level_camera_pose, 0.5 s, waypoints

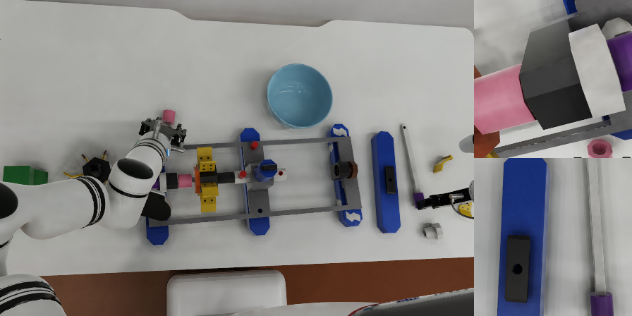R 586 847 117, -12 99 -4, 99 12 10, 35. L -4 838 265, 15 82 55, -97 1 26, 39. Camera 892, 16 96 23, 99 -17 0
R646712279488599496599512510035 L499710316515582555403501526039

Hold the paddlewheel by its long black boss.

R647707280488599496599512510036 L486695308511594532408498538039
